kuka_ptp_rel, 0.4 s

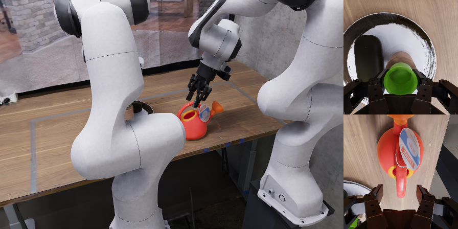R joints -34 -8 43 -150 49 137 19, 416 -119 155, 0 44 -90, -100 5 2, 56. L joints 3 26 -17 -113 9 138 41, 599 105 108, 0 -3 -100, -96 27 0, 41. Camera -528 386 760, 77 -34 -53, -40 -92 1

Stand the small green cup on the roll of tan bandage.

R: PTP_REL {A1 0.14, A2 -0.11, A3 -0.03, A4 -0.14, A5 0.35, A6 0.20, A7 -0.32}
R: GRIP(51.6)
L: PTP_REL {A1 0.12, A2 0.09, A3 -0.08, A4 0.12, A5 -0.12, A6 -0.18, A7 0.15}
L: GRIP(8.6)
